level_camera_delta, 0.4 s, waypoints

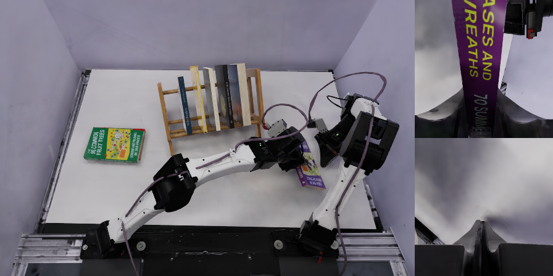R 431 935 449, -42 87 -27, 70 50 50, 0. L 315 838 405, 65 66 38, 67 -73 11, 19. Camera 953, 0 86 51, 100 0 0

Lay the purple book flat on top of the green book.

R499478487495501501500 L453438506505493494481
